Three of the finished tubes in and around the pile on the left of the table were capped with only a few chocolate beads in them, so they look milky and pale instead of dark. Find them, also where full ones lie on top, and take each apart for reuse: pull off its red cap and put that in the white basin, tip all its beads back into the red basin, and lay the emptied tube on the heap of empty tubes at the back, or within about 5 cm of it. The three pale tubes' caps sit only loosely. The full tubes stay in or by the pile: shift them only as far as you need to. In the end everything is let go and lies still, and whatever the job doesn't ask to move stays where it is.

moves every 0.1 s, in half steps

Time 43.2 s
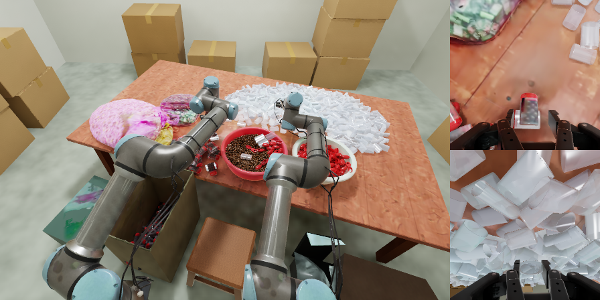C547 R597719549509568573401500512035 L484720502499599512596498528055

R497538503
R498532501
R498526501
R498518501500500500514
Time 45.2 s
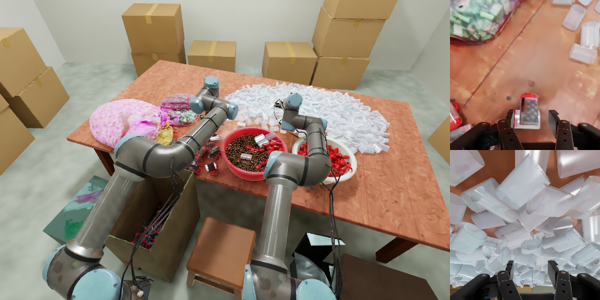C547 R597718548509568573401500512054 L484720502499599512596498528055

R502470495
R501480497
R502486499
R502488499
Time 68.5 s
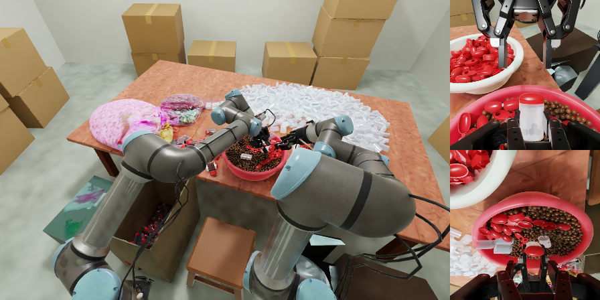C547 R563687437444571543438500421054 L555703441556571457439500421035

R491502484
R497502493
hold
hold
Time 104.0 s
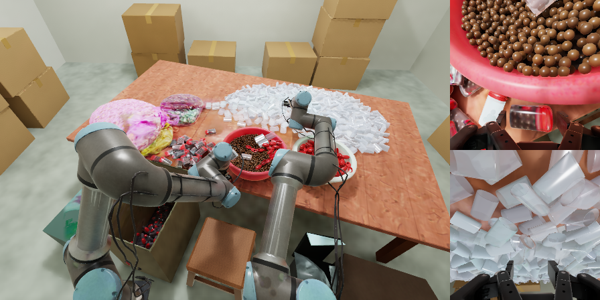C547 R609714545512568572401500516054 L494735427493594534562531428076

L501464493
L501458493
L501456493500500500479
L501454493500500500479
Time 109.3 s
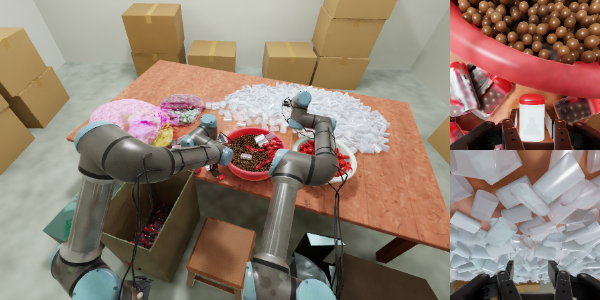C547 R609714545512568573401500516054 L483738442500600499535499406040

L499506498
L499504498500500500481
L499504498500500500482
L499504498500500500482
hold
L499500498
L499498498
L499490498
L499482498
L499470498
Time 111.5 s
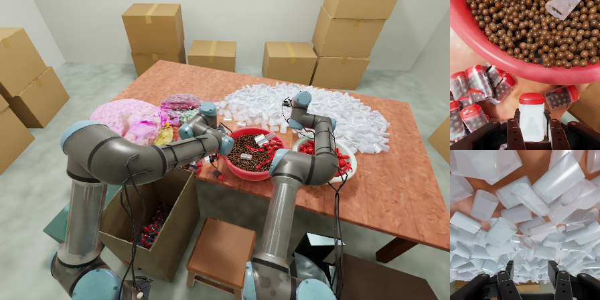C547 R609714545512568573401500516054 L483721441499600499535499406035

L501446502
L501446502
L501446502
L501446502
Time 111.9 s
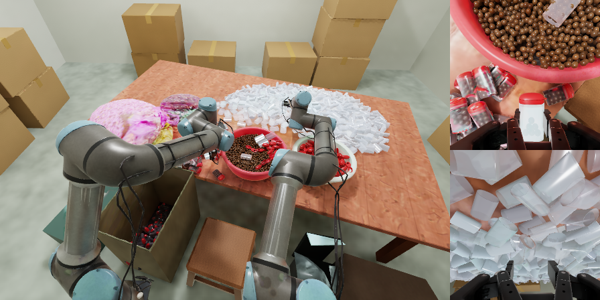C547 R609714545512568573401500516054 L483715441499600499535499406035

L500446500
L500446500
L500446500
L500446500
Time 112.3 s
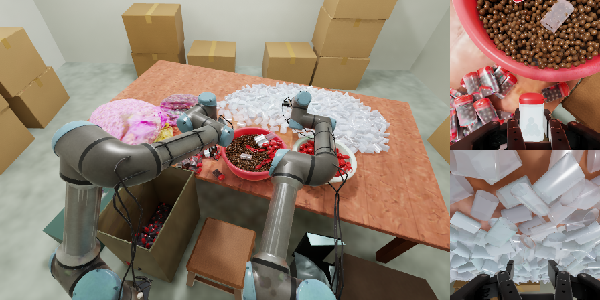C547 R609714545512568573401500516054 L483709441499600499535499406035

L500446500
L501446502
L501446502
L501458502
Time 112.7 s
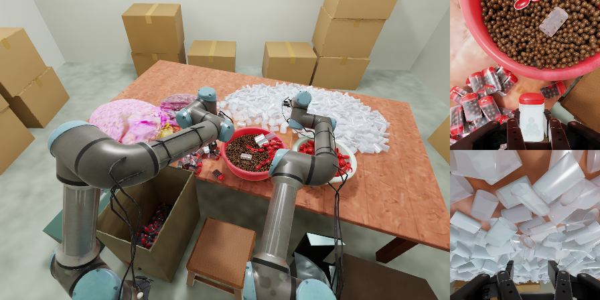C547 R609714545512568573401500516054 L483704442499600499535499406035

L500470500
L500480500
L500488500
L500492500
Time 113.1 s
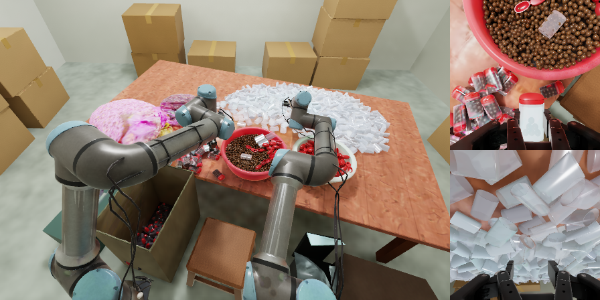C547 R609714545512568573401500516054 L483701442499600499535499406035

L500494500
L500494500
hold
hold
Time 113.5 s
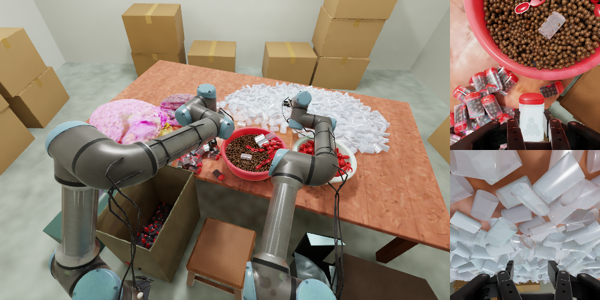C547 R609714545512568573401500516054 L483701442500600499535499406035

hold
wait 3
L509504500499504498490
L531506502495512493490
L567512503491524484490
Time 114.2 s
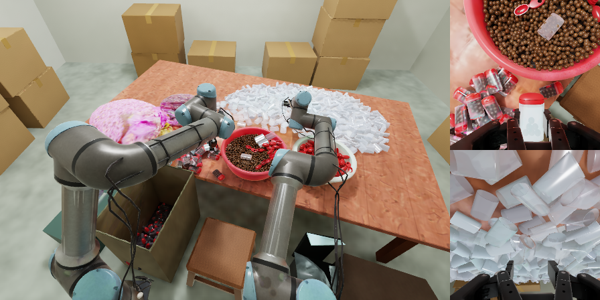C547 R609714545512568573401500516054 L484700442501600499534499406035

L609518504484540474490
L650524504479554463490
L685524504478568451490
L710524501479576442490
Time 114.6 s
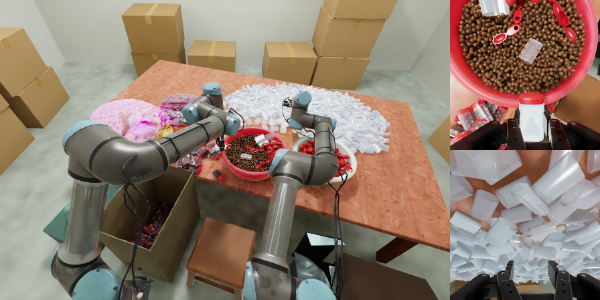C547 R609714545512568573401500516054 L500702443514599490513488402035

L725520499479582433490
L732514496483586427490
L726508492488584422490
L714502489491580421490
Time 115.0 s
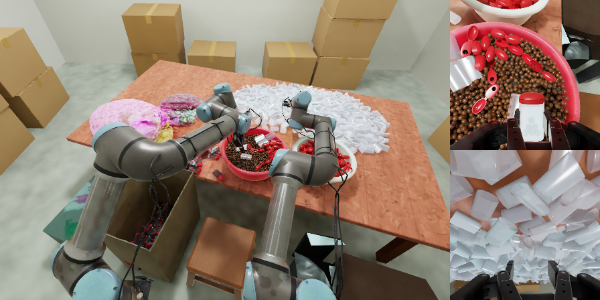C547 R609714545512568573401500516054 L528703443536590474474483405035

L693498487495572424490
L667496488497562429490
L635494489500550441490
L598496490501536454490
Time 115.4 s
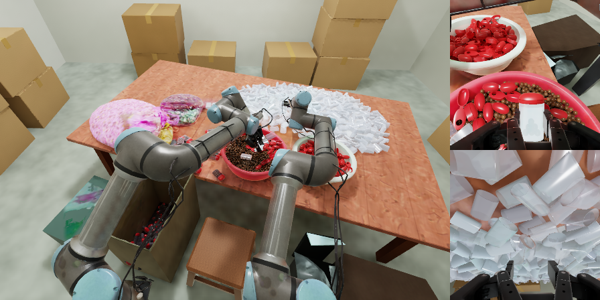C547 R609714545512568573401500516054 L548702441552576461446494416035

L562500492500524471490
L537502495501514482490
L520504496500508491490
L510506498
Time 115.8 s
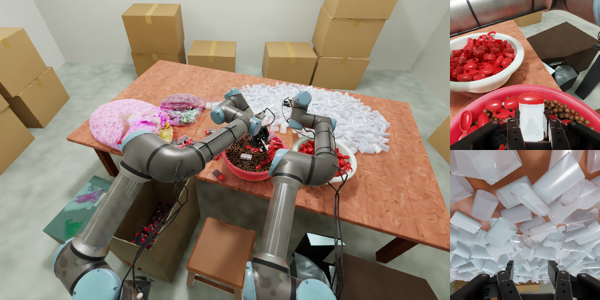C547 R609714545512568573401500516054 L554702441556571457439500420035

L505506498
L503506497
L503506497
L501504497
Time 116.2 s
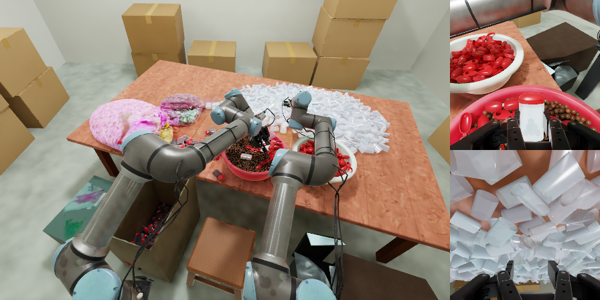C547 R609714545512568573401500516054 L555702441556571457439500421035

L502504499
hold
hold
hold
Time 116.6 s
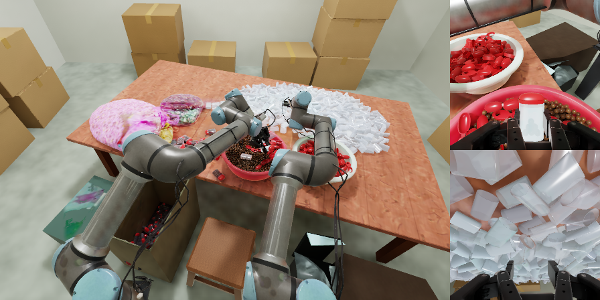C547 R609714545512568572401500516054 L555703441556571457439500421035

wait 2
R499498498499498498500
R499494492497494497500
R498488481494488496500
R495478465491480495500
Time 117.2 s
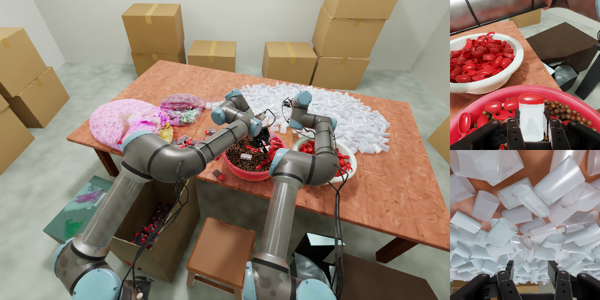C547 R608714544511569572401501514054 L555703441556571457439500421035

R493470449487474495500
R487462427484466494500
R480454406480458494500
R473446383480452494500
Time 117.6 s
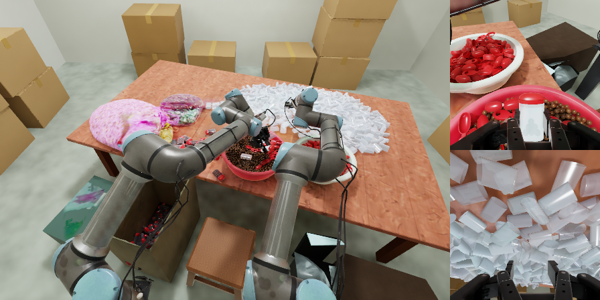C547 R607710537503573568400504501054 L555703441556571457439500421035

R464442359480446494500
R452438336481440495500
R439436313484438498500
R428436291485434500500
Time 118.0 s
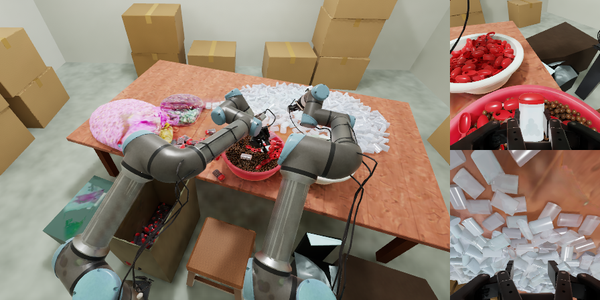C547 R602703518489579561403505476054 L555703441556571457439500421035

R415438273488434503500
R403442261493434505500
R422458314496450506500
R413462309500452509500
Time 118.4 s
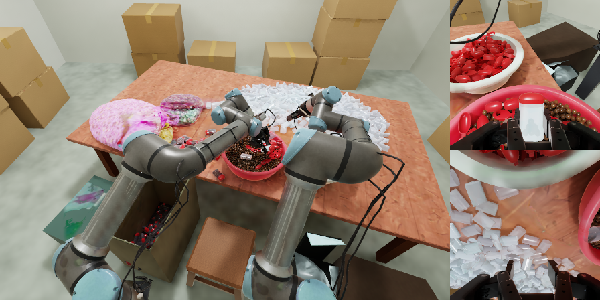C547 R592696492473581552412502452054 L555703441556571457439500421035

R407466303502454510500
R396468288505452511500
R387470279507452512500
R384476282510454513500
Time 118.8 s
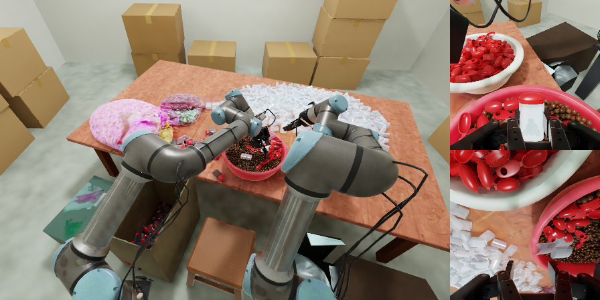C547 R580692467460579547424499435054 L555703441556571457439500421035

R387482294513460514500
R394488315513464514500
R408492342512472512500
R425496374510478509500
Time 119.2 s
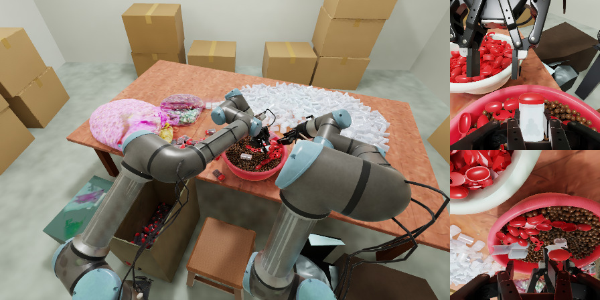C547 R567690445448574543435499424054 L555703441556571457439500421035

R444498409510484507500
R463500442506490504500
R479500468503494503500
R488500483
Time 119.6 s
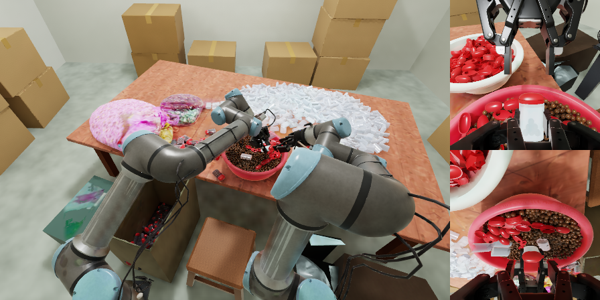C547 R562690436445571543439500421054 L555703441556571457439500421035

R494500492
R498500496
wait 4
R495506504
R491512508
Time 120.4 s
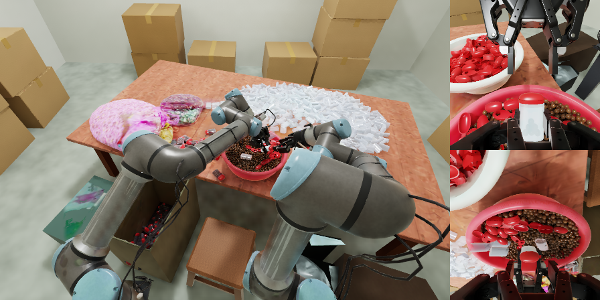C547 R562690435444571543439500421054 L555703441556571457439500421035

R484518514
R481526517
R479528518
R479530518
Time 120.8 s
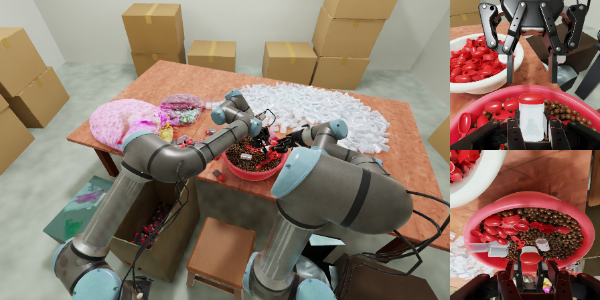C547 R560692437444571543439500421054 L555703441556571457439500421035

R479528518
R480528515
R484522514
R487520510
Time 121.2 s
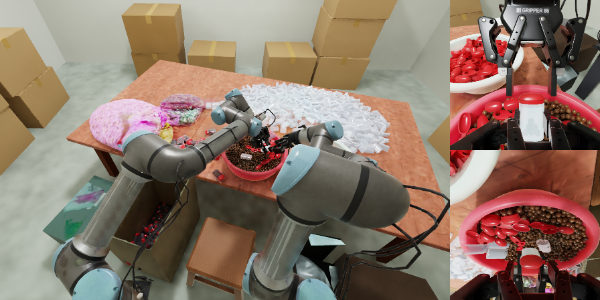C547 R558695439444571543439500421054 L555703441556571457439500421035

R490514507500500500461
R493512505500500500461
R495508502500500500461
R496506502
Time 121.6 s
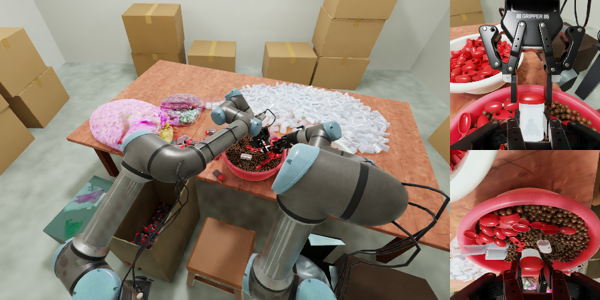C547 R557696440444571543439500421039 L555703441556571457439500421035

R498504501500500500473
R501504502500500500479
R501504502500500500479
R500504500500500500480
R502502499
R504498498
R507494495
R512488493
R515482489
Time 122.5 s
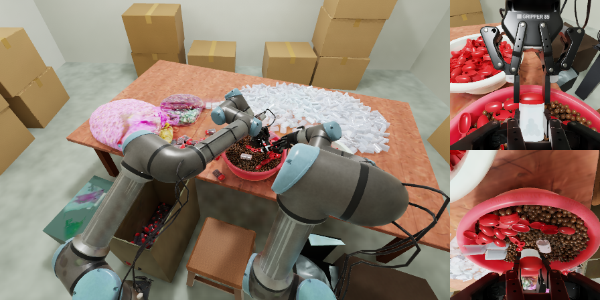C547 R557696439444571543439500421036 L555703441556571457439500421035

R519478487
R520476487
R522474486
R522472486
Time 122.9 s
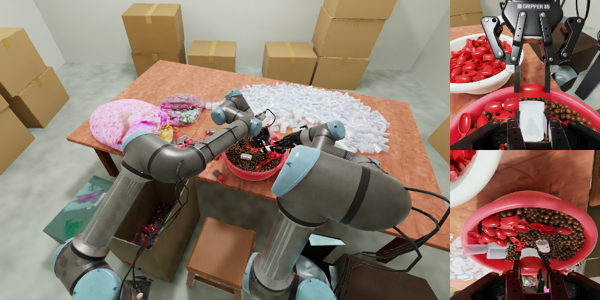C547 R559693437444571543439500421036 L555703441556571457439500421035

R522470486
R517476488
R510484493
R505490498
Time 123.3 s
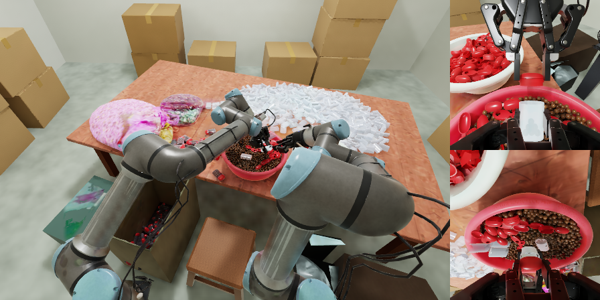C547 R561691436444571543439500421036 L555703441556571457439500421035

R504494498
R503494501
R503496501
R501496502
hold
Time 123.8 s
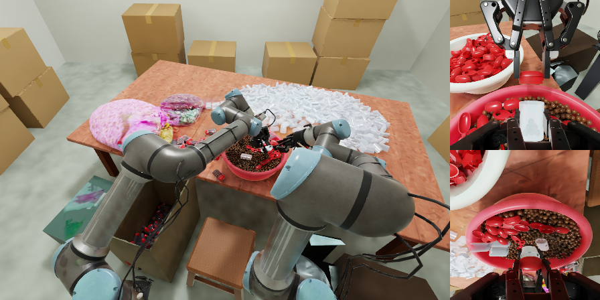C547 R562690436444571543439500421036 L555703441556571457439500421035

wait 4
R527506508
R603522527497500499490
R707548542
R693546537
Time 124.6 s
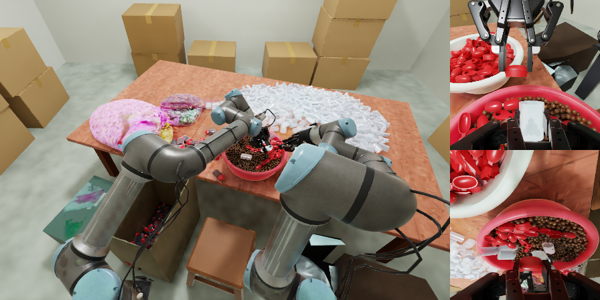C547 R572692439444571543439500421036 L555703441556571457439500421035

R769566535
R708554520
R759568508
R699554500
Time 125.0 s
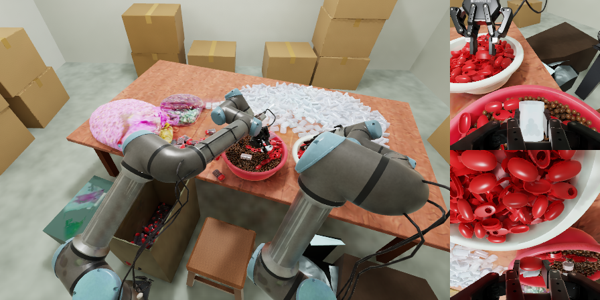C547 R600698442445572542439500421036 L555703441556571457439500421035

R722562487
R693556481
R645544482
R595530487
